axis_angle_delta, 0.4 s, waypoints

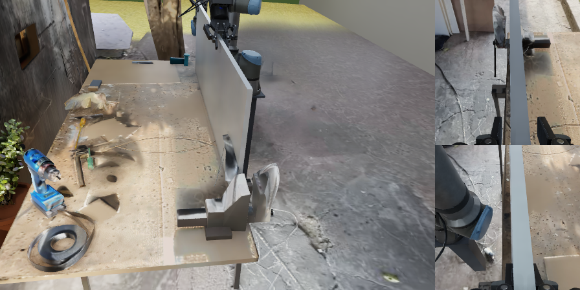R 248 96 400, 6 64 -76, 100 -9 0, 18. L 313 871 414, 6 72 -69, 100 -8 0, 39. Camera 681 2200 804, -23 -82 -53, -97 24 6

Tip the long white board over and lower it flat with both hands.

right position: 0.0 0.1 0.3; rotation: 0.98 -0.17 0.09 0.7; gripper: 0.0
left position: -0.1 -0.6 -0.1; rotation: -0.22 -0.81 0.55 0.1; gripper: 3.9
